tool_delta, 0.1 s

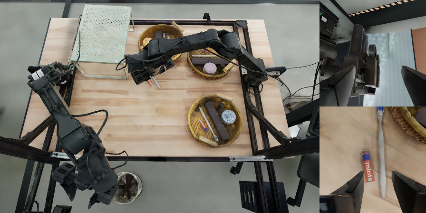R -36 780 443, -12 96 26, 87 -2 48, 33. L -235 636 -74, -31 60 -74, 93 2 -38, 56. Camera 854, 0 94 34, 100 0 0

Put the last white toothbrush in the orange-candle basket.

R507502510500502500499 L500500500500500500501
